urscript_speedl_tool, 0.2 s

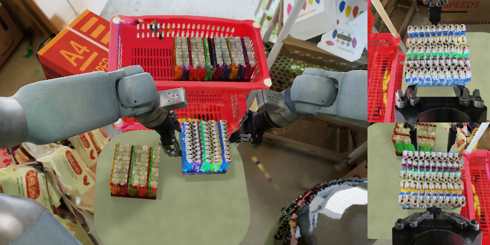R 220 881 449, -43 90 2, -6 -5 100, 0. L 88 880 439, 42 91 8, 8 5 -100, 70. Camera 1500, 9 86 49, 99 -11 0

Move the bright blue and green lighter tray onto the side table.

speedl(in_tool([-0.061, 0.009, 0.046, -0.06, -0.03, 0.00]), a=5) # right
rq_move(255) # right
speedl(in_tool([0.006, -0.008, 0.079, 0.06, -0.01, 0.03]), a=5) # left
rq_move(83) # left
